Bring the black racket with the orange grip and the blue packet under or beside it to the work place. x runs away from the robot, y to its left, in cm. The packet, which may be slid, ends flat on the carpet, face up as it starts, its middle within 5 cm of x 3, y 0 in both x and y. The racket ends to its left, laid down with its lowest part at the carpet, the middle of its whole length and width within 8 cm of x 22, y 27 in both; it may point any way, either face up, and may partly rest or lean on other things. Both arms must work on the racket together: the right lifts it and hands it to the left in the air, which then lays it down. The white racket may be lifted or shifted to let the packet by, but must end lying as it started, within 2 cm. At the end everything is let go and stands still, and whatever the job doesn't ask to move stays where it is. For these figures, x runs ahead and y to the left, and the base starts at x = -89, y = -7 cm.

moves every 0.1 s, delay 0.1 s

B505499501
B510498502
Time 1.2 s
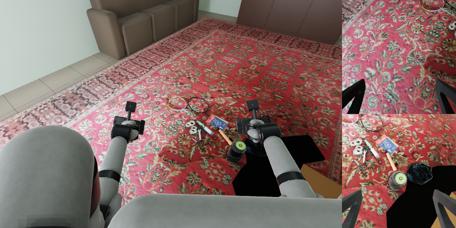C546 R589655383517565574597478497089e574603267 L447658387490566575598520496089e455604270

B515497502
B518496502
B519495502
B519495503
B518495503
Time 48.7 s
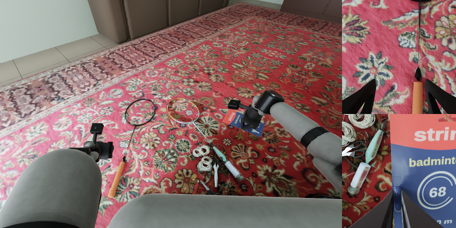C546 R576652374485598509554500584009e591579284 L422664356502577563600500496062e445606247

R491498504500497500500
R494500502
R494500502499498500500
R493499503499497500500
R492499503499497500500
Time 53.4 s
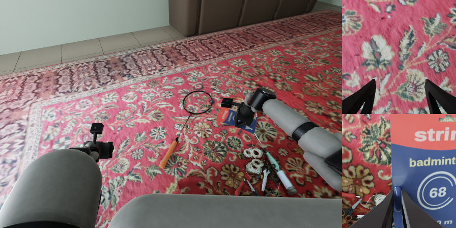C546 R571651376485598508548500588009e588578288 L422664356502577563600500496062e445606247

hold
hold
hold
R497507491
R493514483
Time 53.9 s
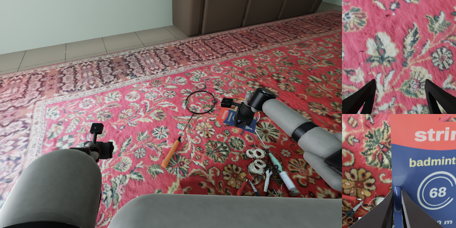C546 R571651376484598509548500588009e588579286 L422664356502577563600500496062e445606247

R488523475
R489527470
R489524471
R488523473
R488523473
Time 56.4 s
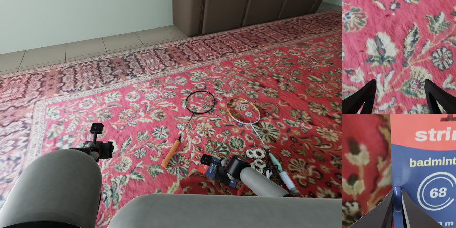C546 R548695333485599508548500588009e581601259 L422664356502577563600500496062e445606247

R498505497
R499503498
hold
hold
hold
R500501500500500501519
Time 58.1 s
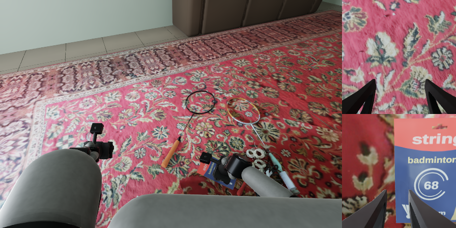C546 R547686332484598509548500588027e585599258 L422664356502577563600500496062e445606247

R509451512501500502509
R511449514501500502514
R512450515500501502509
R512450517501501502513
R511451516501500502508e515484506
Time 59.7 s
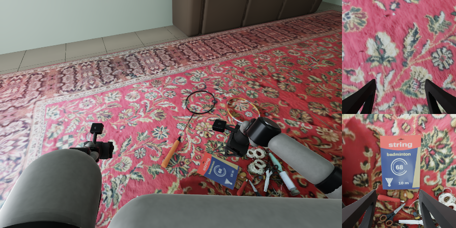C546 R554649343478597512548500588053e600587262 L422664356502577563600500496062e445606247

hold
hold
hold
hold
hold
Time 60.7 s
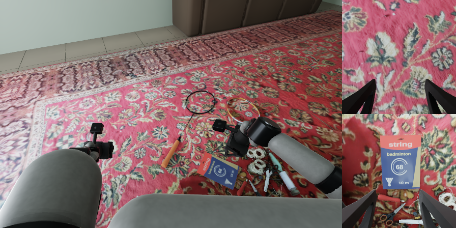C546 R554649343478597512548500588053e600586262 L422664356502577563600500496062e445606247

done
